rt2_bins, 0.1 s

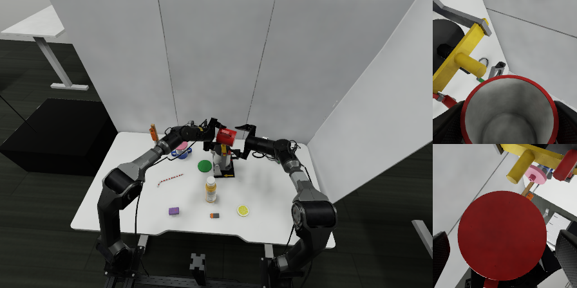R 443 -102 298, 52 75 -41, -78 22 -59, 91. L 466 -37 292, 53 -65 -54, 58 -19 79, 72. Camera -116 -43 938, 63 3 -77, 8 -100 3

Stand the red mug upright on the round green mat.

0 117 111 131 115 117 132 23 132 146 128 141 110 134 115
